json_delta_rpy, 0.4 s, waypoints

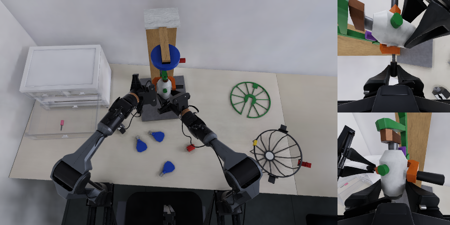R 421 22 253, 75 63 -20, 60 -78 -20, 58. L 421 115 281, 71 -19 -67, -70 -12 -71, 16. Camera -6 -3 1088, 37 0 -93, 6 -100 2

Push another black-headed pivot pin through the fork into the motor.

{"right": {"position": {"x": -0.7, "y": 3.1, "z": 4.7}, "rotation": {"roll": 1.6, "pitch": -0.5, "yaw": 0.5}, "grip": 0.54}, "left": {"position": {"x": 1.8, "y": -16.9, "z": 0.9}, "rotation": {"roll": -0.5, "pitch": 0.0, "yaw": 0.0}, "grip": 0.11}}
